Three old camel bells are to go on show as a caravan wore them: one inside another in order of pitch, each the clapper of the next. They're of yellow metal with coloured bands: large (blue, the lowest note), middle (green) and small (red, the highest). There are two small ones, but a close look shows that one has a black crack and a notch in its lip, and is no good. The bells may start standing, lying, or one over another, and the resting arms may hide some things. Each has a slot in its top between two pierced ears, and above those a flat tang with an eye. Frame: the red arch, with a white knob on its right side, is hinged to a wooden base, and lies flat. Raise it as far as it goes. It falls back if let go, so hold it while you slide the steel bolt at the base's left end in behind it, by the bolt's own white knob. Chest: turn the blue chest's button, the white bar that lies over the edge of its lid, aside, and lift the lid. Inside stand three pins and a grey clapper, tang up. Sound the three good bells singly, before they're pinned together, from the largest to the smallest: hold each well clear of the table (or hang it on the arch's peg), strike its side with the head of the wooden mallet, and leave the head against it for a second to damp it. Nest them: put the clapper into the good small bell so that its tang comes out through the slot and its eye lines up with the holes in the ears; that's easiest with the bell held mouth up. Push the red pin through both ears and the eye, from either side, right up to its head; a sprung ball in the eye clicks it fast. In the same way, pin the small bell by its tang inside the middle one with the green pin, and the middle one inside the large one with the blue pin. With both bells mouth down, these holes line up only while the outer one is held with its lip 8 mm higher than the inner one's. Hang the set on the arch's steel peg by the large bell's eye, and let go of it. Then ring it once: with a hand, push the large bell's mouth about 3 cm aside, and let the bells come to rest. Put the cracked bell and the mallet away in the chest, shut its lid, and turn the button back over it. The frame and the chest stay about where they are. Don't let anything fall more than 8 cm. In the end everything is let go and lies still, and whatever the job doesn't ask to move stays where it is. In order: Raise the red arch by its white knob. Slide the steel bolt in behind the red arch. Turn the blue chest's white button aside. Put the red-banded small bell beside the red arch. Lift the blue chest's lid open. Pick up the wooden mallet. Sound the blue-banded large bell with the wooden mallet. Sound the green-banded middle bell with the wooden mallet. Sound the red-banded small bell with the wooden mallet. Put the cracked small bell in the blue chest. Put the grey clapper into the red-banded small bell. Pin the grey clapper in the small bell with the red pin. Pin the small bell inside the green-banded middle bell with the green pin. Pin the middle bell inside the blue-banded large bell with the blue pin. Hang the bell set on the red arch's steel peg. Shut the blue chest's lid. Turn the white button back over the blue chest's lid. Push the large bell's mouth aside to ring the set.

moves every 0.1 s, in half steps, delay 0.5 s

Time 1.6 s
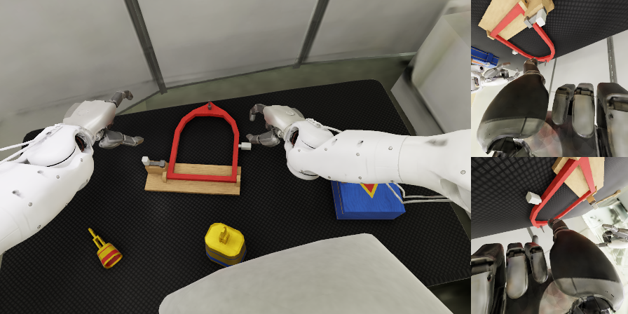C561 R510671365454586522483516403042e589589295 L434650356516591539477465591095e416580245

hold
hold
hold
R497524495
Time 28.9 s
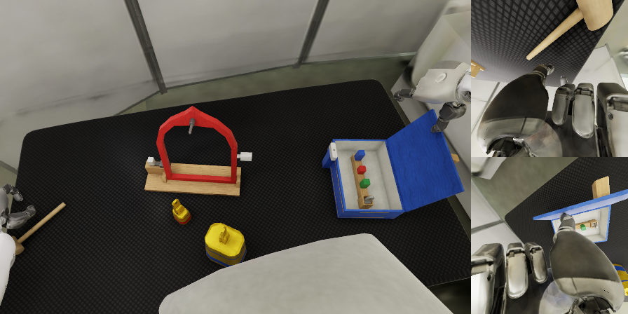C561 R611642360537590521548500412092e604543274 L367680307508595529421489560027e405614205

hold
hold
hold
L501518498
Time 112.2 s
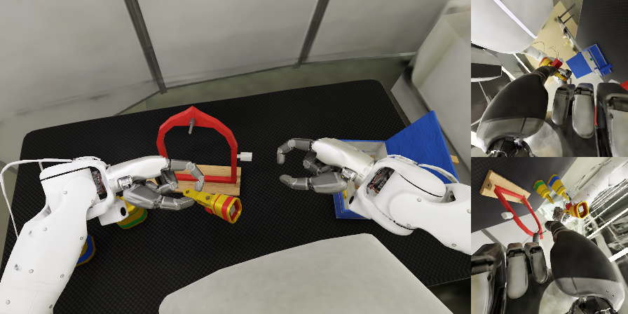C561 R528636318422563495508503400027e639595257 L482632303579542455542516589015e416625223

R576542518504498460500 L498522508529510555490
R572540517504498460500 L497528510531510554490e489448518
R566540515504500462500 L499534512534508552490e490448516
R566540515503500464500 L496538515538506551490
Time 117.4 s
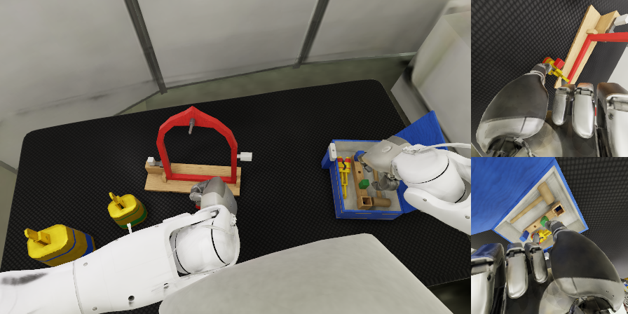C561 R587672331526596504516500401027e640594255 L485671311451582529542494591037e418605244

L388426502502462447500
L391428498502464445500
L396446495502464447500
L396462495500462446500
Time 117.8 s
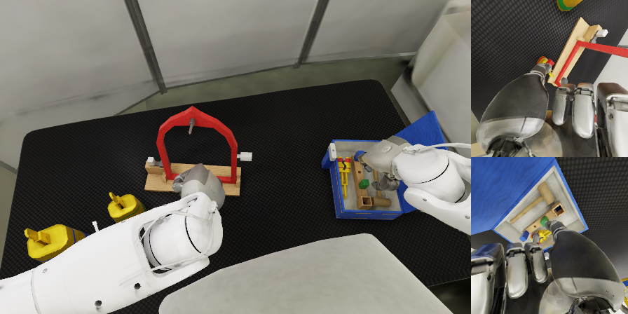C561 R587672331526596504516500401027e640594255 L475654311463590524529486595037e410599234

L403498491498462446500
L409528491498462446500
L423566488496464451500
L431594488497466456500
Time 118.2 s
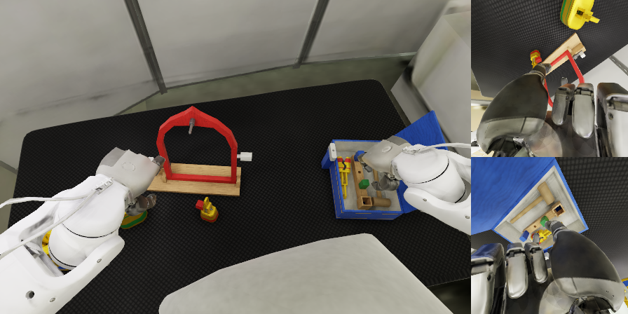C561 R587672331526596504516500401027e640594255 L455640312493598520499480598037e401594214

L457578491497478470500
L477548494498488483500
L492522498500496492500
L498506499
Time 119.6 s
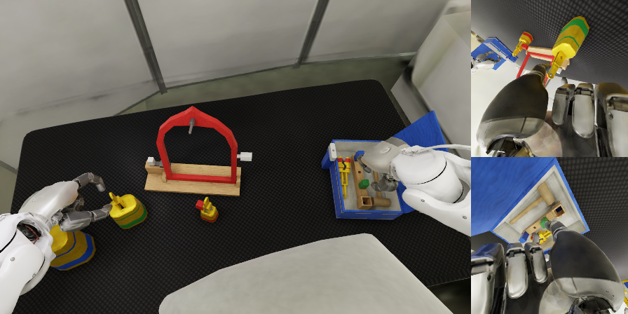C561 R587675331526596504516500401027e639595256 L428659310543587526450499587037e399594199

hold
hold
hold
R500500500500500500471 L500500500500500500461
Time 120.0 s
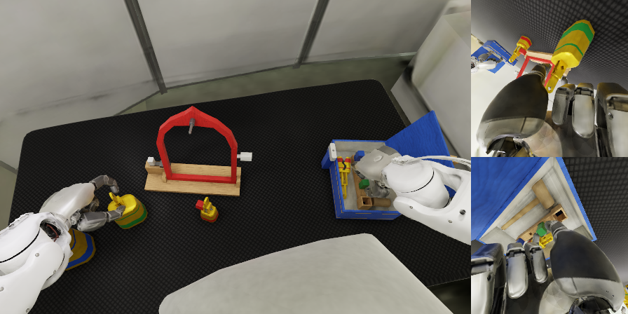C561 R586683331526597505516500401027e638597258 L432665312544587524452500588037e400597203

R500500500500500500471 L500500500500500500461
R500500500500500500488 L500500500500500500488
R500500500500500500488 L500500500500500500488
R500500500500500500488 L500500500500500500488
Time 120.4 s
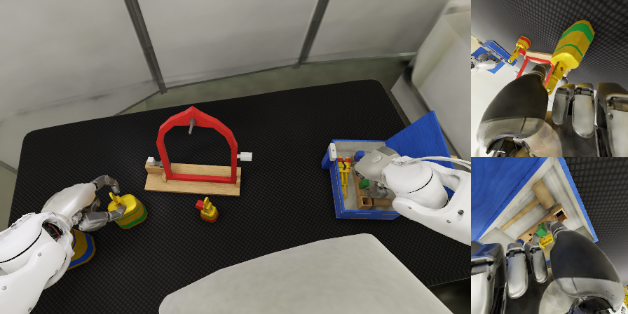C561 R586683331526597505516500401027e638597258 L432665312544587524452500588037e400598203

hold
hold
R500480500 L500478500
R500460500 L500456500
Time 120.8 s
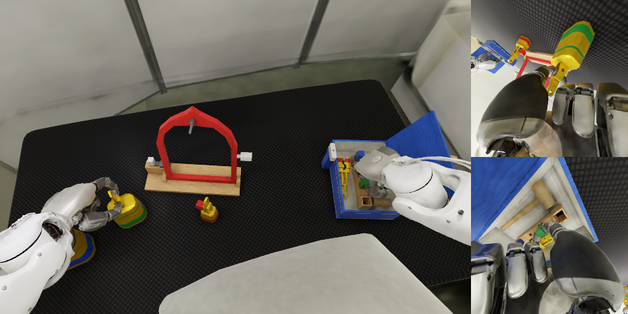C561 R586683331526597505516500401015e638597257 L432665312543587524452500588015e400597203

R483434502497502510490 L531430500500518500490
R465416501495502517490 L563414498500534500490
R434420501493504533490 L585410499502546501490
R405430498490508547490 L599412499502556501490
R392452493490508555490 L608416497500558500490
R386468485489508557490 L608420497500558500490
R387490475489510559490 L612440498500562500490
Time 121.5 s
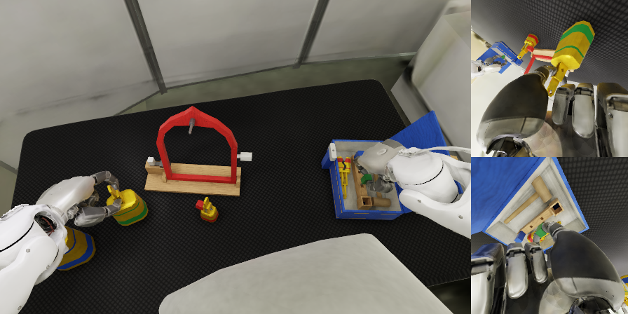C561 R583673331521598503515500401015e639595256 L437655311546587520460500592015e400595203

R388506471491510560490 L615462497500562500490
R392520463491510560490 L585484498501544498490
R394526462493510560490 L554500500501528498490
R402530458493508560490 L525504500500514500490
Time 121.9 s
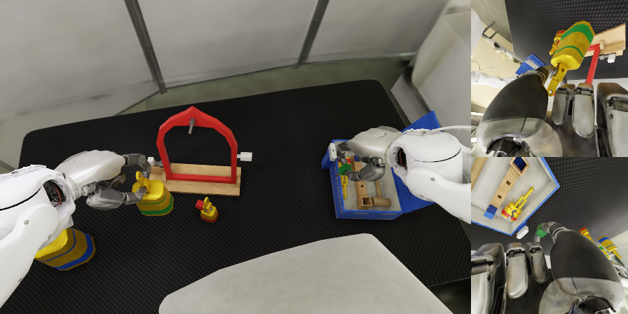C561 R559659329479598494509496401015e639595257 L461634311549587497506500600015e401594213

R408532457494508561490 L507498498
R416524457495510559490
R420518456494508561490
R428510467498506547490
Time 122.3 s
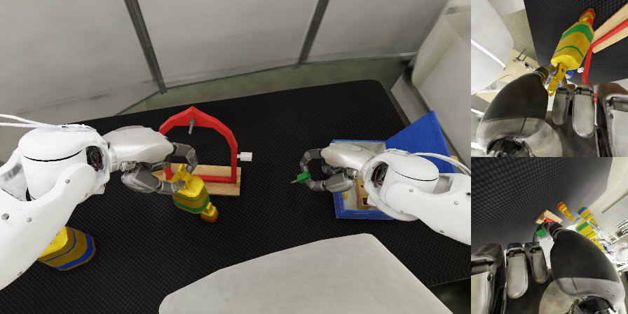C561 R535661323437577493503493400015e636601260 L479630310546587481539499592015e405595227

R430504475497504534490
R449498489499502518490
R469498494
R487500501
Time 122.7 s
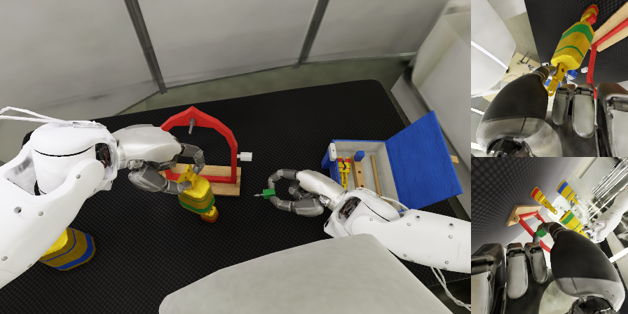C561 R517666314409540496500490400015e629614264 L480630310546587480541499591015e406595229

hold
hold
hold
hold
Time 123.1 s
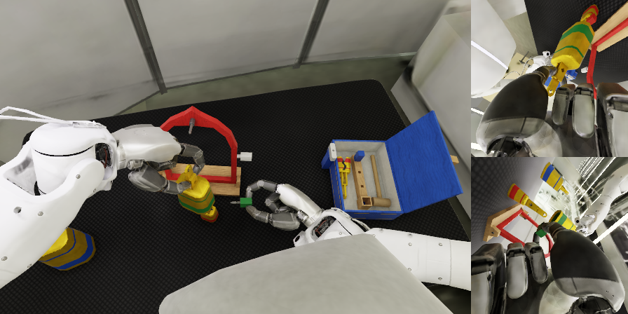C561 R507667311404526498500490401015e622623265 L480630310545587480541499591015e406595229

L513514507502502501490
L526528513502506499490
L520552509
L509568504
L502574501
L501574498
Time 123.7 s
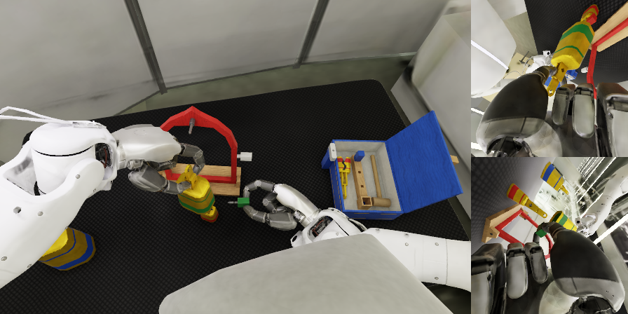C561 R506667311404526498500490401015e621624265 L480631311545587481541499591015e406596230

L500564500
L502554501
L502542501
L500530500
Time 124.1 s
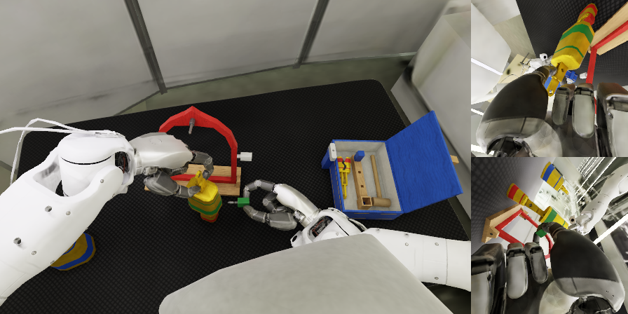C561 R506667311404526498500490401015e621624265 L483644312546587480543498590015e408600232

L500526500
L500526500
L502526501e502498507
L502526501e502498507
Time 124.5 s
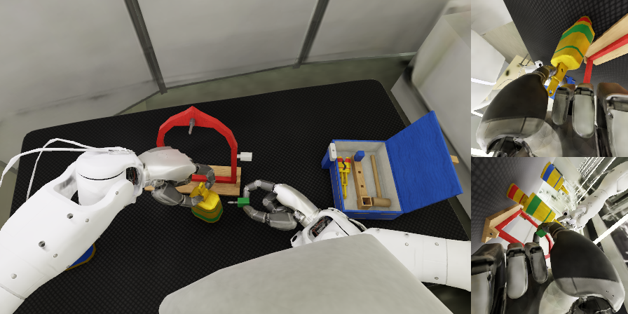C561 R506667311404526498500490401015e621624265 L483656312546587480543498590015e410604233

L499516502502488501490
L500510500502478501490
L500506500500474500490
L500502500500474500490
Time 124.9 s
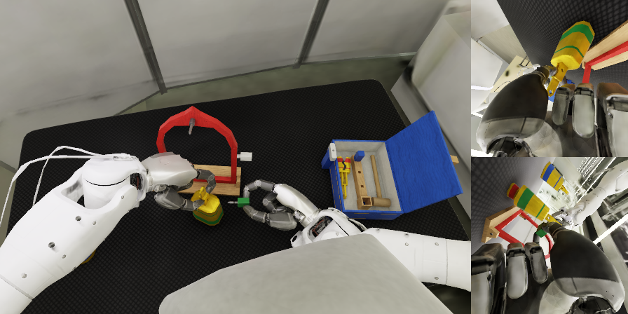C561 R506667311404526498500490401015e621624265 L483661312546587480543498590015e410605233

L498500499500474500490
L498500499500474500490
R489500501 L499502502500476500490
R481500503e488516497 L499502502500476500490
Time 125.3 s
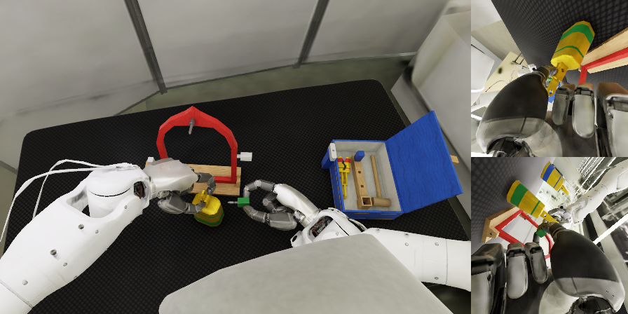C561 R506667311404526498500490401015e621624265 L483664312547587485533498594015e410606231

R470500503498502501490e481522501 L500500500500482500490
R462502502 L500500500500490500490
R470500503
R481500503
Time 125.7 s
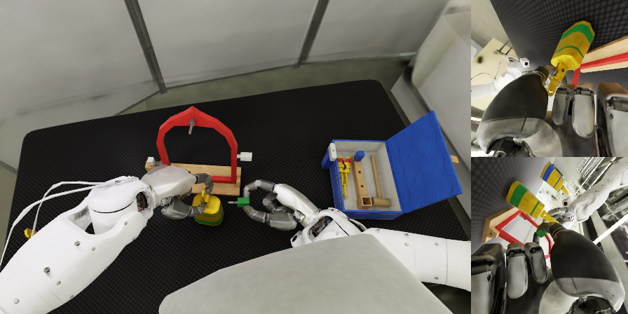C561 R505666311404526498500490401015e620625266 L484664312549587495512498599015e408607226

R491500502
hold
hold
hold
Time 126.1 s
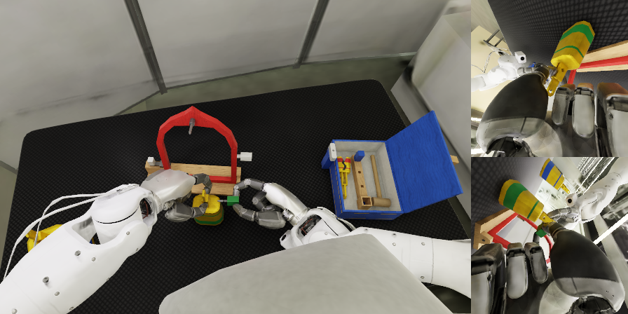C561 R499666312403525498499489401015e617628267 L484664312549587500503498600015e407607225

hold
R496502499500504500490 L500500500502500499490
R493502496500506500490 L500498500
R489502495
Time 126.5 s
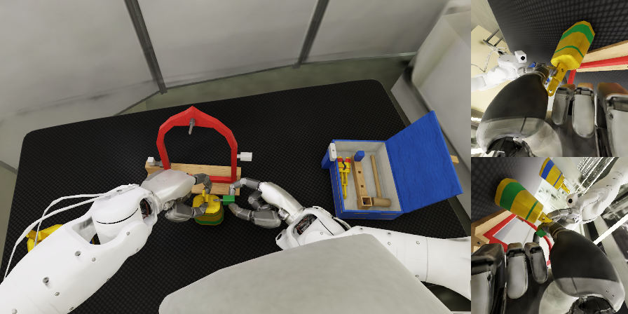C561 R498666312403525498499489401015e615628267 L484664312550587500503498600015e407607224

R485502496501504498490 L500498500502500501490
R484502498
R485500500
R491500502e494514492
R494500500e497514489
R496502499
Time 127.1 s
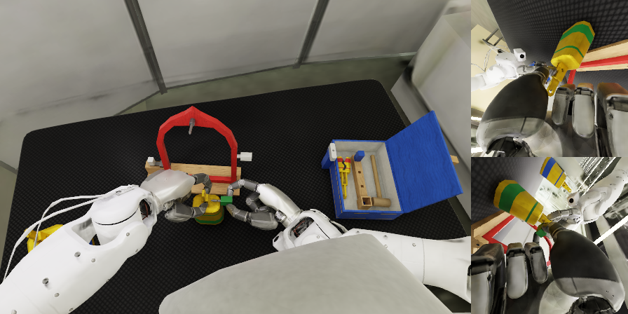C561 R495667312404526502495489401015e614630267 L484663312550587501503497600015e407607224

hold
hold
hold
R496500501
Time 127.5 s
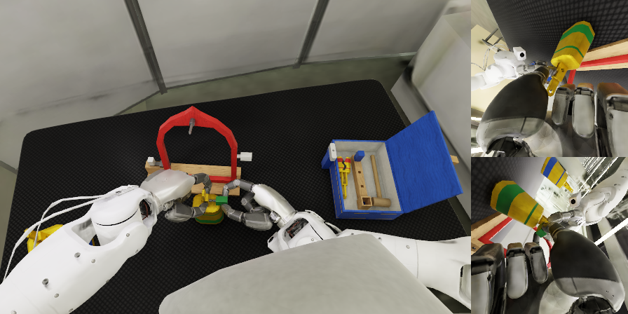C561 R493667312404526502495489401015e612631267 L484663312550587501503497600015e407607224

R490500499
R484500500
R481500501
R485500500
R490500499
R496500501e498510491
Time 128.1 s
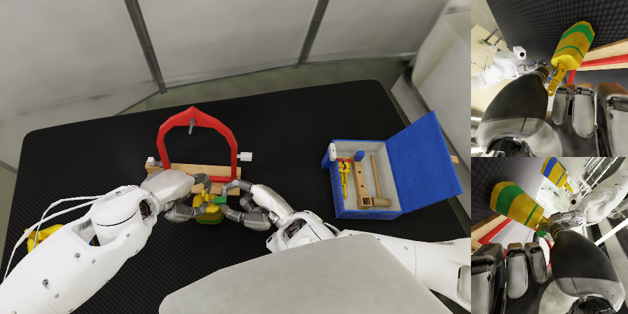C561 R492667312404526502495489401015e611632267 L484663312550587502503497600015e407607224

Re500508492
hold
hold
hold
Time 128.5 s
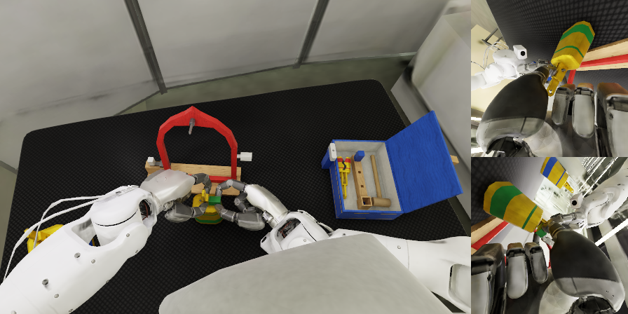C561 R489667312404526502495489401015e609633267 L483663312550587502503496600015e407607224

R500500500498500501518 L501500498500500500528
R500500500498500501518 L501500498500500500528
R499498498500500500515 L500500500500500500520
R500498500
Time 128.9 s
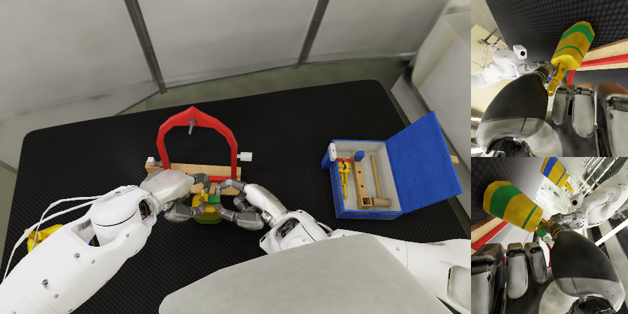C561 R489667312404526502495489401015e608634267 L483663312550587502503496600015e407607224

hold
hold
hold
hold
hold
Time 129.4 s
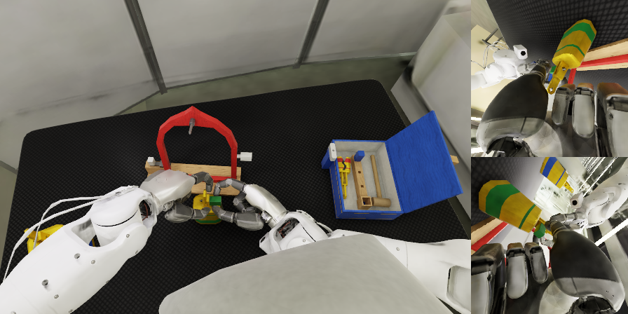C561 R489667312403526502495489401027e608634267 L484663312550587502503496600037e407607224

R519500499 L492488500
R538500498 L484474500
R567496503494498498500 L474456497
R586488510488498497500 L466444495
R597470532469498492500 L455438482499492502500
R595452548452494487500 L448436468497484505500
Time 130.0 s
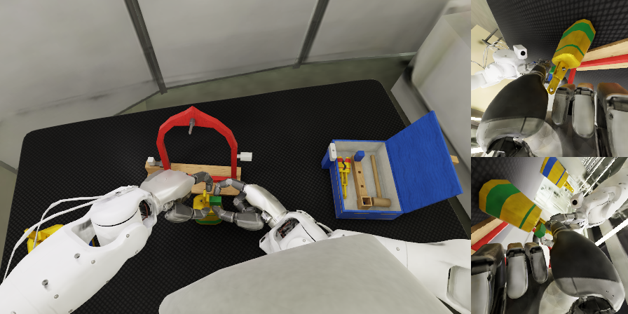C561 R489667312403526502495488401027e610633266 L483663312550587502503496600037e406607223

R598454559452496477500 L432448466496482507500
R602464560456496470500 L421458469497482505500
R603478558460498463500 L412470473497482505500
R601488557466502458500 L412476475498484508500
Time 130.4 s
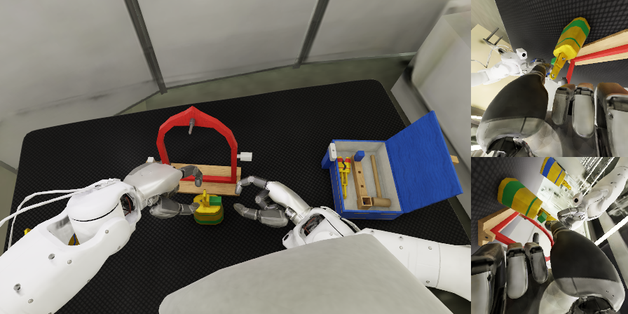C561 R504664313404527498496479402027e620626263 L477653311550587502502496600037e404602219

R586496549476506459500 L411484477498486506500
R576502543482508458500 L409488478497488505500
R560506532488510466500 L410494481497488505500
R550500530495510472500 L416498482499488504500
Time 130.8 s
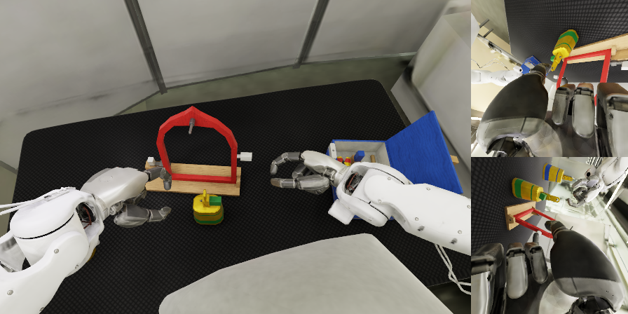C561 R528656327412544481490444418027e632608263 L460642304545589507487499599037e400593204

R544498528496510474500 L420502481499490504500
R546498531498510475500 L422504482499490504500
R546500529501512473500 L418506481498490506500
R543506526501514473500 L415508478498490506500
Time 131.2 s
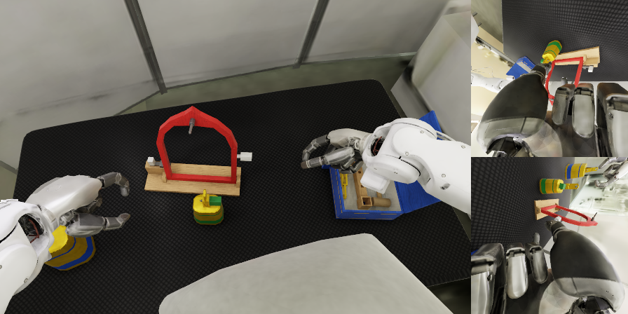C561 R544657336427565477468438428027e632596267 L441639299541591509477500597037e399588192

R549508527502518469500 L413512475499490504500
R555512527503522466500e425406532 L412514473499490504500
R560514530510530461500 L414516471498490506500
R569518530513534458500 L419518470498490506500
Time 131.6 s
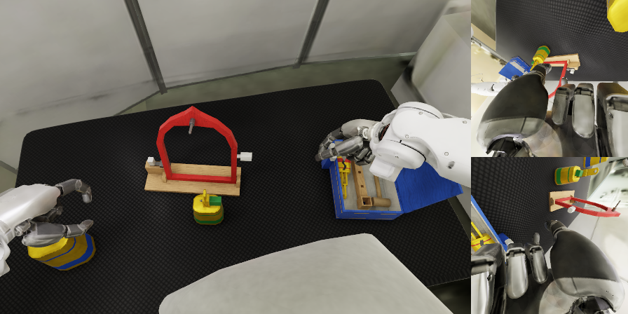C561 R552658340437575479453443433027e628580273 L426639296538592512471500596037e400586186

R570522525515540460500 L444514477499494502500
R566522525518544463500e386472534 L465508485499496502500
R561522518520544470500 L483504494
R556520517524540473500 L496502499
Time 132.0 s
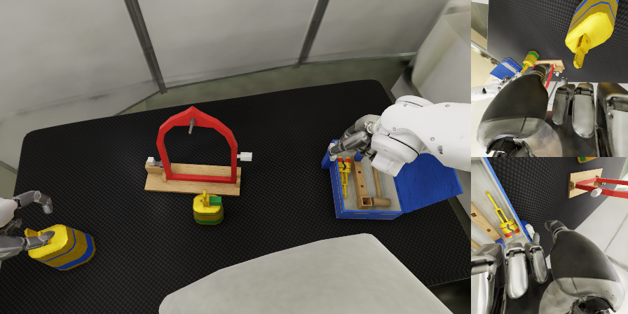C561 R565662347457590493427461444027e612562280 L405642290533594514463499593037e401583181

R543516509515530481500e439516519
R524510504509518488500e453512513
R509504504506508493500
hold
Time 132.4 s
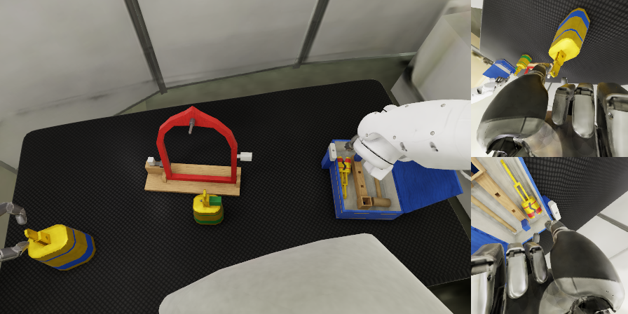C561 R580667352483597515406488469027e592555287 L396644286531594515459499591037e402583179

hold
hold
R502516501 L506516502
R501532498 L509530504501502498500
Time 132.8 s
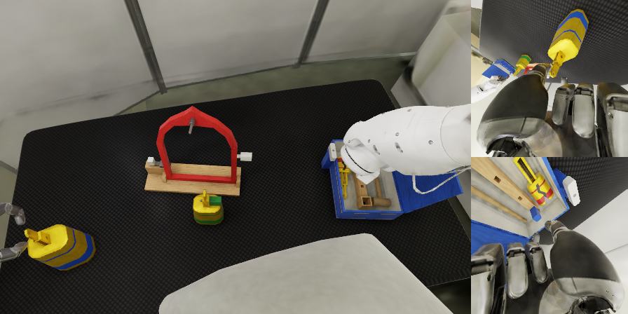C561 R586670354496597525401500484027e583557290 L396644286530594515459499591037e402583179

R499544498 L513540505
R501550498e471536515 L515546506
R501538498e462524511 L512534503
R498520499 L506518502
R498508499 L501508502
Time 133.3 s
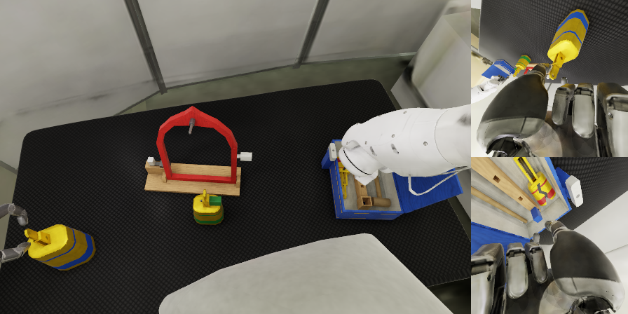C561 R586672354497597525401501484027e581559291 L397647287531594515460499591037e402583180

hold
hold
hold
R500500500499500502471 L500500500498500499461
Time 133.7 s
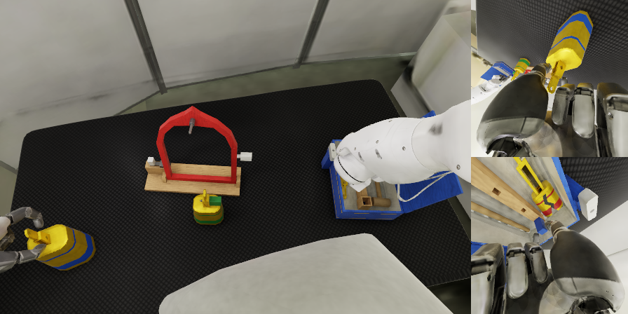C561 R586681354497597525401501484027e577565293 L399654288531594515460499592037e401584182

R500500500499500502471 L500500500498500499461
R500500500500500500489 L500500500500500500489
R500500500500500500489 L500500500500500500489
R500500500500500500489 L500498500500500500489
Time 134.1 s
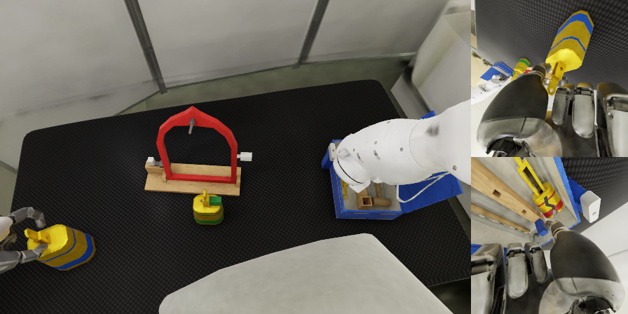C561 R586681353497597525401501484027e577566294 L399655288531594514460499592037e401585183

hold
hold
R500480500 L500480500
R500458500 L500460500
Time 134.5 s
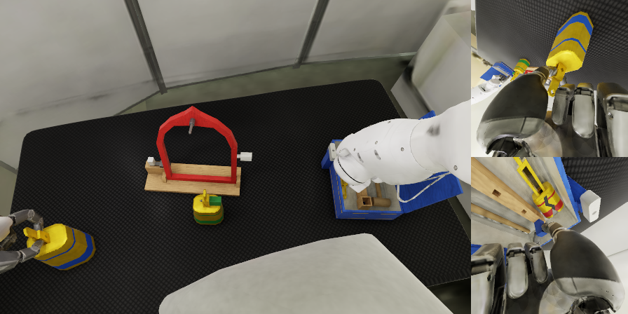C561 R586681353496597525401500484014e578564293 L399655288532594514460500592014e401584182

R496440493496486514490 L528436497501504496490
R492430483491472525490e525416459 L555420494503508490490
R487446478489464534490e540430459 L582422497505512489490
R484464475487456540490 L599432499505514487490
R477472469490458547490 L605436509503516488490
R469472467491462549490 L606434515502518492490
R461472467495466552490 L607438526501518496490
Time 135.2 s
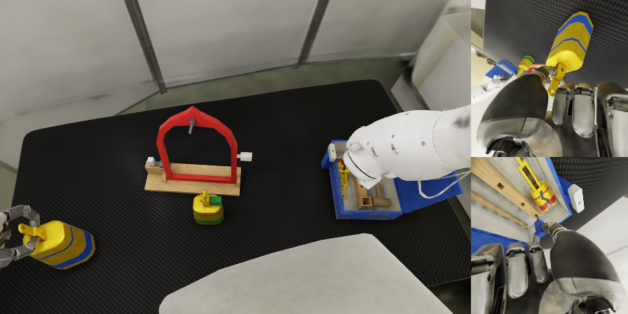C561 R586672352488597522403493477014e582557290 L404645287534593513462501593014e402583180

R453472467498468555490 L605442532501518498490
R443472464499472558490 L608444539502518501490
R437472463503478561490 L611448543501520504490
R429474463507484560490 L610456547500520506490
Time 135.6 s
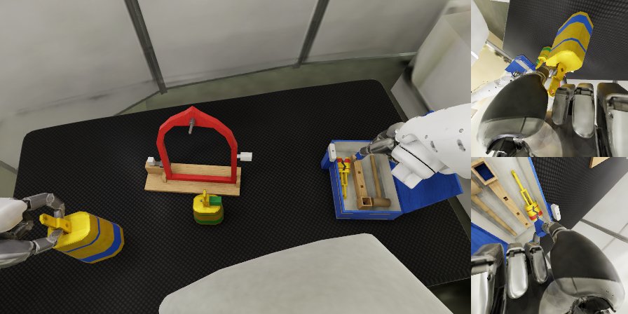C561 R579662344449586501426457447014e596547281 L428628288544589510475501597014e402583180

R424476459509488562490 L612458554502518509490
R416478457512494563490 L608464555503518511490
R412480456515500560490e564598486 L606472555503518511490
R417486460517508552490e555602488 L574482540500512508490
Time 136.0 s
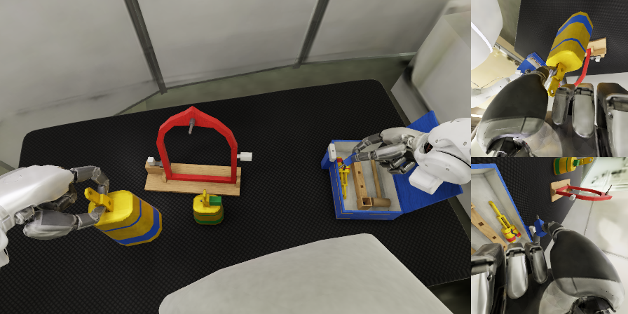C561 R567655336418556487465433435014e610553277 L451616297544590504488501599014e400586194

R426490466518514548490 L549488525500508506490
R436496469516512535490 L522494512
R447502472514512526490 L505498503
R455504476515514521490e525614459 Le497482495
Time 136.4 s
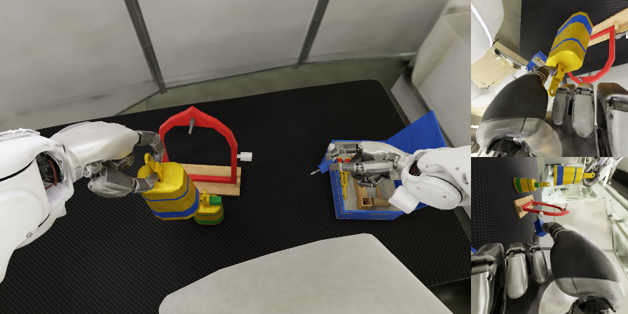C561 R549650327402515485501432427014e620567276 L473609309537593501501499600014e401589216

R460510477516516517490 Le497480495
R459514475517516515490
R456518472519518513490
R458526472523518508490
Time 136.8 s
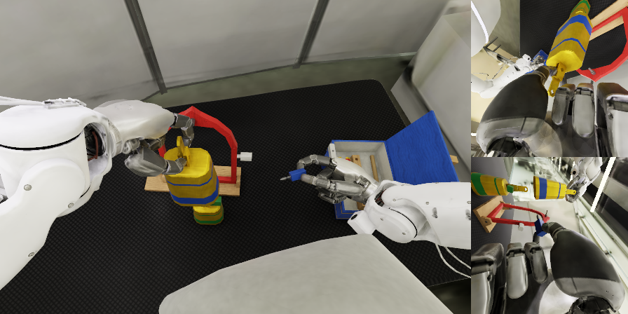C561 R534647321401487493513445417014e628590272 L479608312534594500504499600014e404588227

R460532471526518503490
R454528478523516498490
R447526482519514497490 Le499484496
R456510493513506499490e464550480 Le499482496
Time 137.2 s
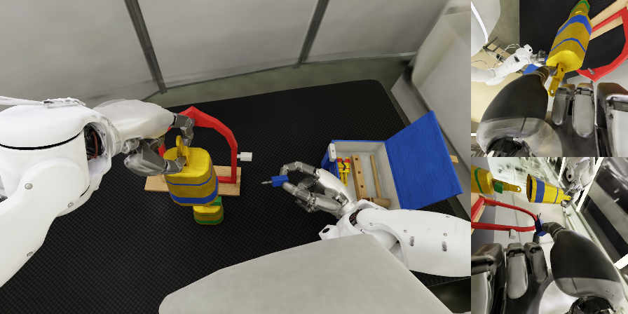C561 R526648317403477501509458410014e629610265 L479608312534594500504499600014e404586226

R470504496
R485502500
hold
hold
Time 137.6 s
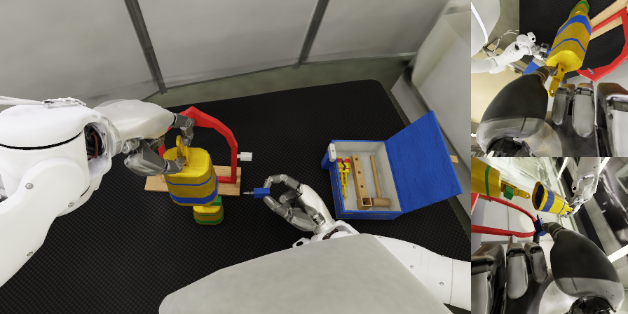C561 R515654312403476510496478402014e622630256 L480608312534594499504499600014e404586226

hold
hold
hold
hold
